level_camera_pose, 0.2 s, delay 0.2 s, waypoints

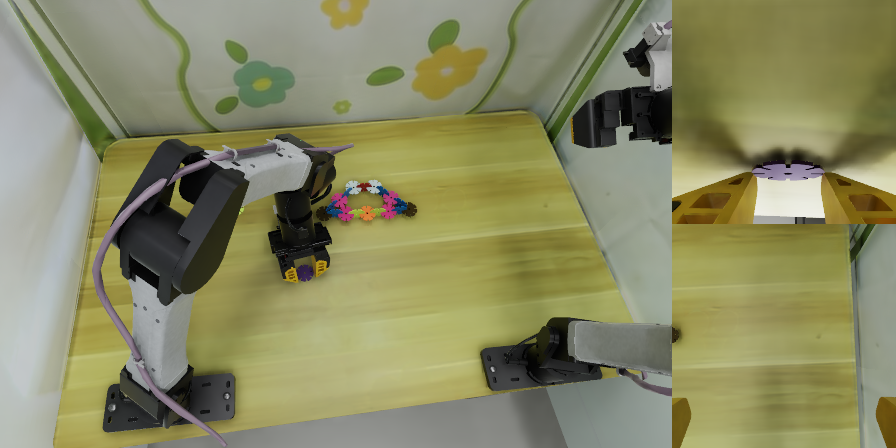R 408 422 365, -4 89 45, 99 -1 10, 94. L -24 710 250, 12 88 -46, 96 1 28, 31. Camera 726, 4 90 44, 100 -5 0
R602606341496589545599499510094 L494678312512588454596501528031

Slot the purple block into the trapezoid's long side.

L503666317523594473597477504028
